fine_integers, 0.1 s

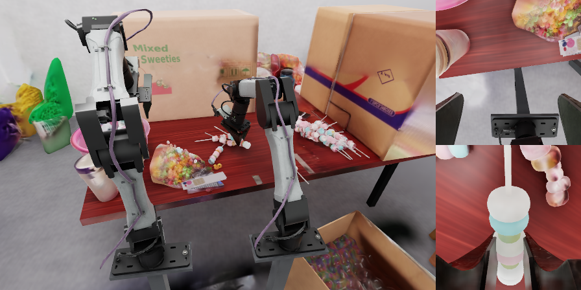R 447 -133 66, 22 12 -97, 68 -73 6, 21. L 272 232 309, 47 0 -89, -2 -100 -1, 87. Camera -377 59 637, 81 -10 -58, -12 -99 0
44745,-13318,6577,-28650,-11463,-3859,2122,27221,23203,30926,-30475,325,-7526,8700

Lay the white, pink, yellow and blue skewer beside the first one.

44955,-13160,7277,-28583,-11438,-4207,1922,27206,23191,30940,-30480,322,-7531,8700
